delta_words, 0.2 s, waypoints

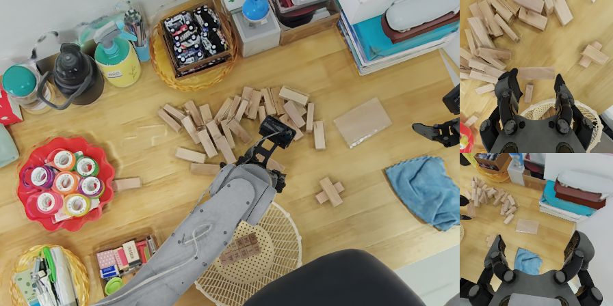R 402 1047 334, -52 56 65, 77 -2 63, 121. L 80 1191 236, 23 90 37, 85 0 -53, 66. Camera 1275, 0 98 22, 100 0 0

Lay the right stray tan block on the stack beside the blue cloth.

L right 35 up 1 near 12 cw 6 close 11
